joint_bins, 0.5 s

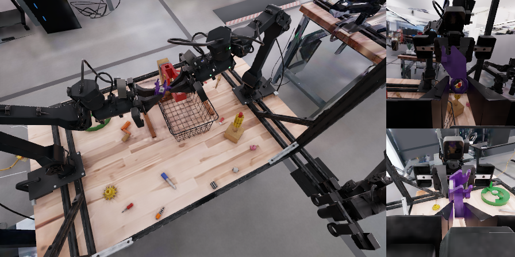R joints 18 79 72 -13 24 16, -65 -22 339, 12 94 -33, 98 -18 -13, 11. L joints -7 76 45 35 2 -9, -62 24 331, -16 -98 7, -98 17 14, 19. Camera -445 102 774, 44 -23 -87, -46 -89 1

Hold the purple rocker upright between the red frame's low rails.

128 128 127 128 128 128 0 128 128 128 129 128 128 103
